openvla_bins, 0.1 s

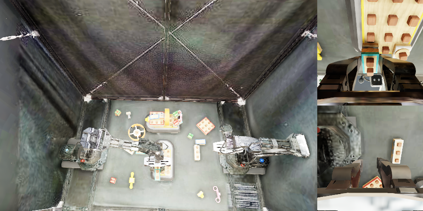R 362 265 1013, 0 45 89, -100 -2 1, 27. L -7 393 1071, 0 73 68, 100 0 -1, 31. Camera 1228, 0 -44 -90

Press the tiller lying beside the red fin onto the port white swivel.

128 128 128 128 128 128 131 128 128 128 129 128 127 0
